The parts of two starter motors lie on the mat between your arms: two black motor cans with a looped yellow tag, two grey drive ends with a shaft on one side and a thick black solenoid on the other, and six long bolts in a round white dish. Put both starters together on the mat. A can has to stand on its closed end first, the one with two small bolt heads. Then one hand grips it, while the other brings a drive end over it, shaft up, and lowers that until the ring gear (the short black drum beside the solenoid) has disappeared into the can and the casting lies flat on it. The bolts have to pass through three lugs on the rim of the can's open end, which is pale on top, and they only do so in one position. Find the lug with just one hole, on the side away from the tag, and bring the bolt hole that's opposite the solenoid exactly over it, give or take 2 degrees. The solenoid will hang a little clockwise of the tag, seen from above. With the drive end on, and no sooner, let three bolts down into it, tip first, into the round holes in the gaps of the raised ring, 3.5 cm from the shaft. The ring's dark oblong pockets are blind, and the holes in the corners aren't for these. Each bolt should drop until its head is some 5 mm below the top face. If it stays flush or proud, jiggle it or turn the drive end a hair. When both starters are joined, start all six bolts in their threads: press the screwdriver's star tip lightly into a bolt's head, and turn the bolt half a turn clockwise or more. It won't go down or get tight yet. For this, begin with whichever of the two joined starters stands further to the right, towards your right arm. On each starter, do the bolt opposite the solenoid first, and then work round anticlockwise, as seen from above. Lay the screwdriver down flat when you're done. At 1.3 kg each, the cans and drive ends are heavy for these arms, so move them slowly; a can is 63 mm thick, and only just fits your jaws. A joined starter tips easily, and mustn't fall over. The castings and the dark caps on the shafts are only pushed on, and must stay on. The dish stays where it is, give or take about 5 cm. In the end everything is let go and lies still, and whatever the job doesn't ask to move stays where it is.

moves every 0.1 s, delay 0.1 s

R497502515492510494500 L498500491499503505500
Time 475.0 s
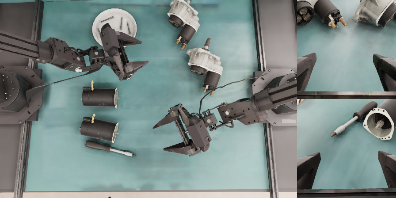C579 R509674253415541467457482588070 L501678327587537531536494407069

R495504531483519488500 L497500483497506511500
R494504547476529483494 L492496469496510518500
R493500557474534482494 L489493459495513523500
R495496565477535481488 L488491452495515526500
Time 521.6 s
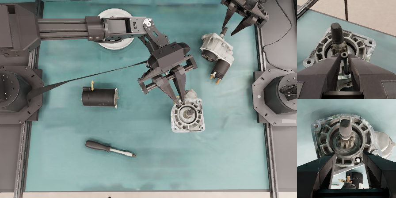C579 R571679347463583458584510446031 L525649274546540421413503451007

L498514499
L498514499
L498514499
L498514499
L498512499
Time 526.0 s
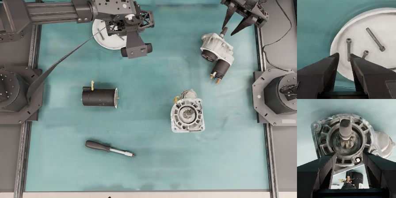C579 R571679347463583458584510446031 L486689350498597525403504477012

L494510507501498502500
L495507505
L497504503
L499503502
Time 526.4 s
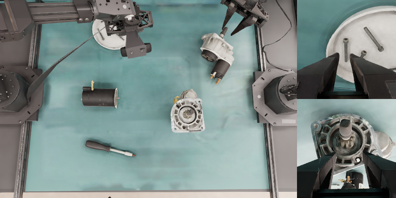C579 R571679347463583458584510446031 L485691351496596526403502476012

L499502500
hold
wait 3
L500508502499501500500
L500516503
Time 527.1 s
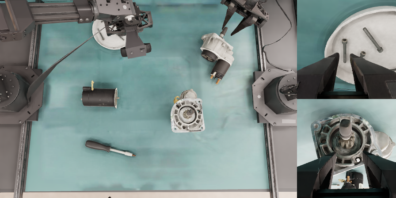C579 R571679347463583458584510446031 L484692352495596526403502476012

L500522504
L500523503
L499519503
L499515502
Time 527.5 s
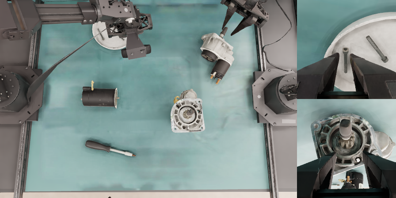C579 R571679347463583458584510446031 L484698353496597525403502476012

L499508501
L500504500
L500502499
L500502498
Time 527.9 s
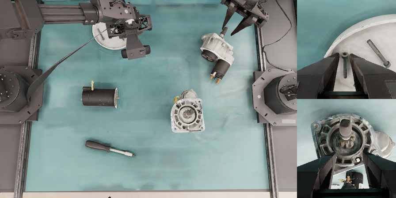C579 R571679347463583458584510446031 L484701354496597526403502476012

L501501498
L500502498
L501501498500502501489
L501501498500502500489
L500501499500501500494
L500501499500501500494
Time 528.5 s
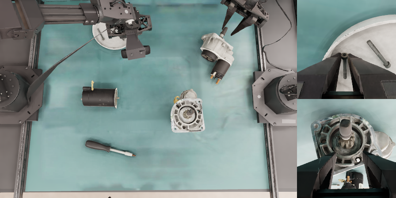C579 R571679347463583458584510446031 L484701354495597526403502477007

L500501499500501500494
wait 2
L501489498
L500477499
L504463489497498495494
L511451481495494487494
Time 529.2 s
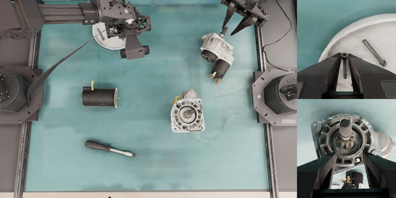C579 R571679347463583458584510446031 L483699353494597524403500477007

L520449460489487475494
L524452440483481466494
L528453427479477462494
L529453424477476462494
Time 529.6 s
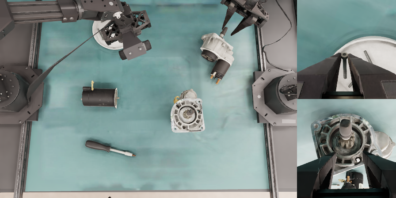C579 R571679347463583458584510446031 L489685339519598511412521458007

L529454424477478465494
L528454425477479467494
L526455425476480469494
L525455425474480470494
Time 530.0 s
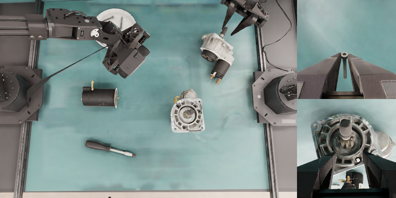C579 R571679347463583458584510446031 L500671313555583497439537430007

L524456427473477471494
L523455428473473472494
L523454429475472474494
L521454430477472476494
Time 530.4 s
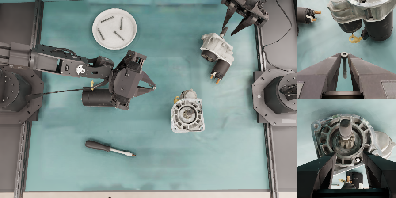C579 R571679347463583458584510446031 L509657287582558495475527407007

L521459436479476479494
L524462442481479480494
L527473461488487483494
L529481478492493486494
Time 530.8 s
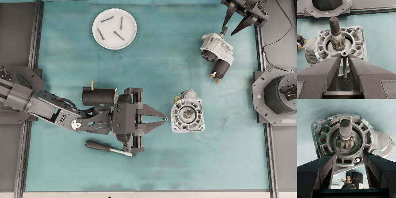C579 R571679347463583458584510446031 L517645265593536508506506400007

L521487493497498491494
L512489498500500495494
L507490500500500497494
L505491500500499497494
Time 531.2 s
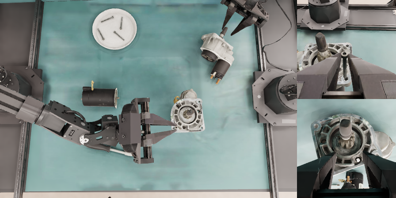C579 R571679347463583458584510446031 L522643261595530509510501400007

L505491500
L505491501
L503493499
L502495501
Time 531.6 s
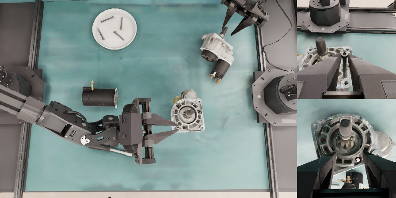C579 R571679347463583458584510446031 L523641261595528510510501401007

L501498500
hold
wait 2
L507502502
L514505504499500501494
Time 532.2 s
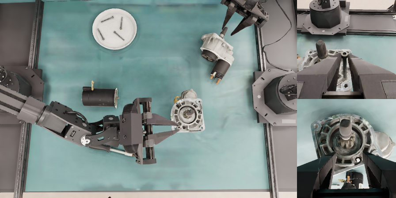C579 R571679347463583458584510446031 L523641261596527510510501401007

L519507505
L519507506499500502494
L512504503
L506501501
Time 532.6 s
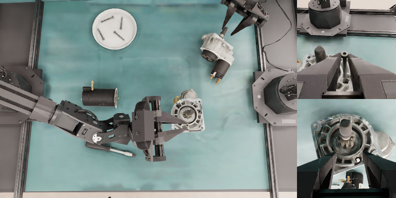C579 R571679347463583458584510446031 L529643263595529510511500401007

hold
hold
hold
hold
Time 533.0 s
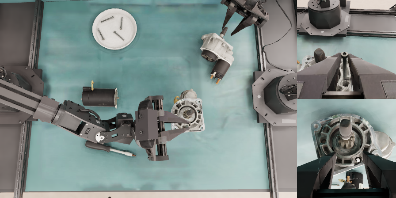C579 R571679347463583458584510446031 L530643263595529510510499401007

hold
L500504501
L501506501
L501506500
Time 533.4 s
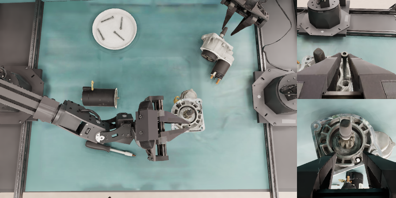C579 R571679347463583458584510446031 L530643263595529510510500401007

L500504501
L499502501
L499502501
L499502501
L499502501
L499506501
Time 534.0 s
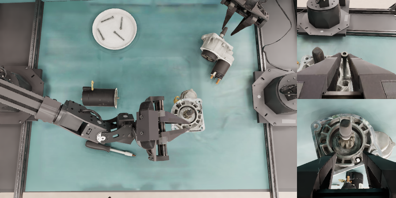C579 R571679347463583458584510446031 L530644263595529509510500400007

L499510501
L498510501
L499507501
L499505501
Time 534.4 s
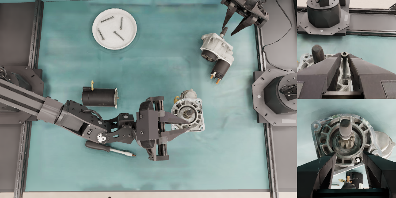C579 R571679347463583458584510446031 L531645263595529510510499401007

L499505501
L499505501
L499505501
L499503500
L499503501
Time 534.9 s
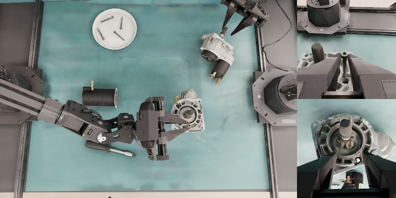C579 R571679347463583458584510446031 L530646263595529510510500401007

hold
hold
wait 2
L499501499
L499503499499500501494
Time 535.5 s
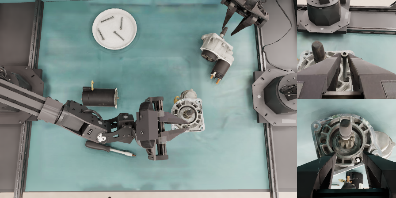C579 R571679347463583458584510446031 L530647263595529510510500401007

L499507500
L499511499
L500515499
L500516499
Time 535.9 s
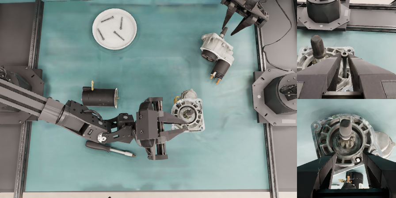C579 R571679347463583458584510446031 L530649263595530510510499401007

L500512499
L499512499
L500504500
hold
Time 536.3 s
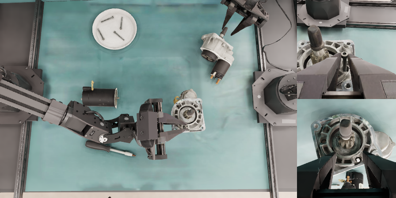C579 R571679347463583458584510446031 L530652263595530509510499401007

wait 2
L500500500500500500514
L500500499500500500510
L500500500500500500508
hold
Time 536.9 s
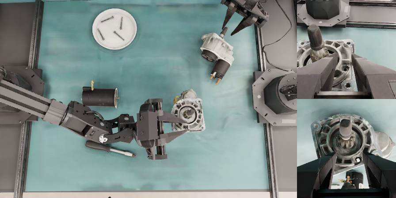C579 R571679347463583458584510446031 L530653263595530510510499401016

hold
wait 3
L492492499
L485484499
L476479506503503502500
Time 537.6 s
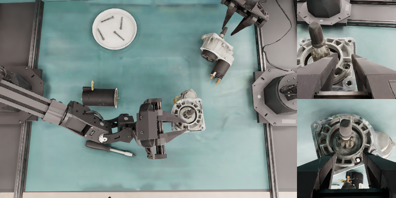C579 R571679347463583458584510446031 L529653264594531510511500401016

L471477513506506504500
L468494536516513512507
L468511558524519518507
L468524575530524522508
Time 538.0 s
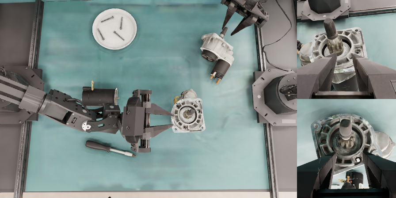C579 R571679347463583458584510446031 L519650270592540504498515401020

L466528576533527523505
L464528574534527525500
L463529572536526527500
L463527574536523527496
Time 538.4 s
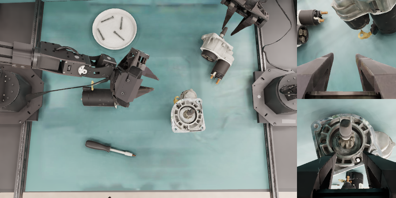C579 R571679347463583458584510446031 L507661296576565498459545420026

L466522575535521527500
L468522575534522529494
L468526575533523531500
L468526573531524534500
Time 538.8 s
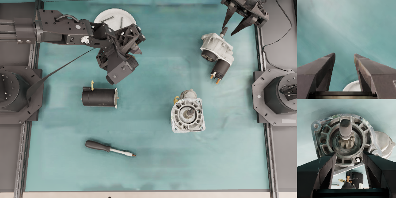C579 R571679347463583458584510446031 L494671322550586513424550460021

L469524572530525536500
L470527567527523536500
L471530564524520535500
L478532543514512523500
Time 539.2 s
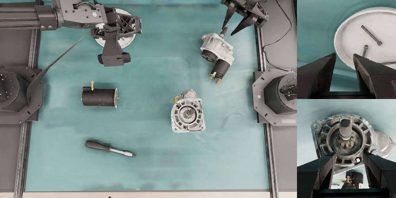C579 R571679347463583458584510446031 L481682346517592534402518500020

L484532524505505513500
L494520509501501504500
L496510503
L497504501
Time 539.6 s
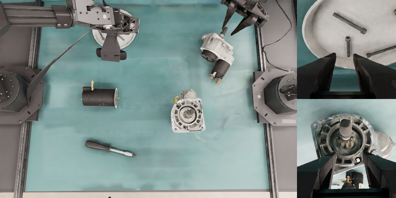C579 R571679347463583458584510446031 L477690355506591541400503509020

L496503500
L496503500
L496502500
L497502500
L498501500
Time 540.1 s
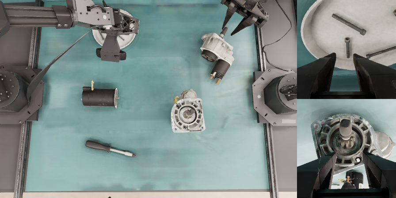C579 R571679347463583458584510446031 L476691355506591541400503509020

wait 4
L500509503
L500517506
L501522509500499500500
L501522509
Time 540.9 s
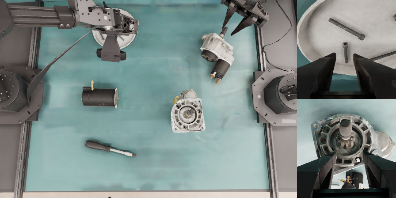C579 R571679347463583458584510446031 L476695356505591540400502508020

L501518508
L502513507
L503506504
L503502502
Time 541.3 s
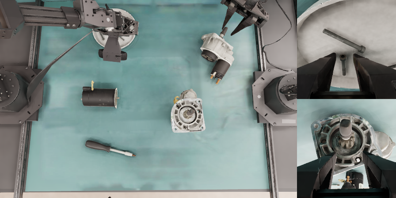C579 R571679347463583458584510446031 L475701358504592540400502507020

L502502501
L502502501
L502502501
L501502501
L501502501500500500481
L502501501500500500481
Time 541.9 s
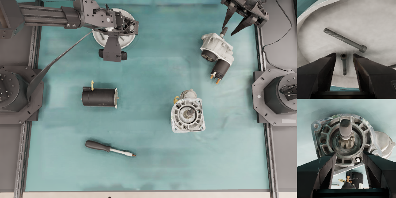C579 R571679347463583458584510446031 L476701358505591541400502508015

L501502501500499500491
L501502500499499500494
L501501500499500500494
L500502500500500500494
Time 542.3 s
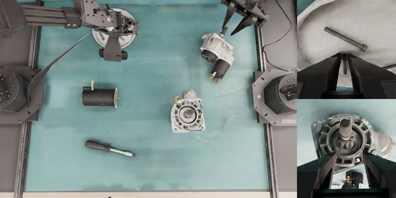C579 R571679347463583458584510446031 L476701359505591541400502507007

L501502500
L500502499
L500490499
L500479499
L509461489496498496494
L520444480494497491494
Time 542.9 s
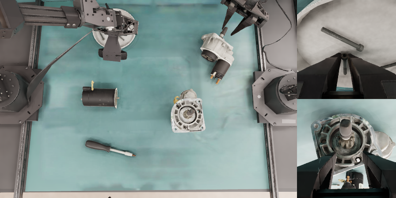C579 R571679347463583458584510446031 L475699358503592539400500506007

L535440462488494485494
L546444446483492481494
L552447436477491481494
L552447434472490483494
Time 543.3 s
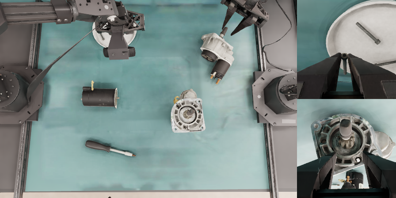C579 R571679347463583458584510446031 L484684346512596524401514494007

L551445435468491485494
L549444435465493487494
L548447434464495488494
L548448432463497489494
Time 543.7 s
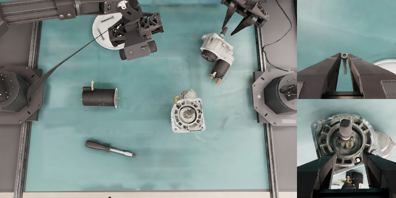C579 R571679347463583458584510446031 L501669325526596490406523474007

L549448431463497489494
L548447431463497490494
L548446431464497490494
L547445431465498490494
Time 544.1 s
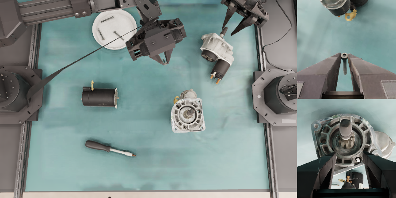C579 R571679347463583458584510446031 L517655303538580454411517457007

L545444432466498490494
L543443432465499491494
L533465446473500494494
L524486459480501496494
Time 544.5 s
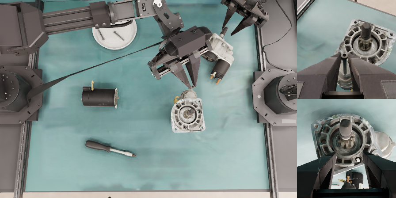C579 R571679347463583458584510446031 L533641282546554429414505449007

L514502477489501498494
L508507487494501498494
L504500491498501497494
L501493491499501497494
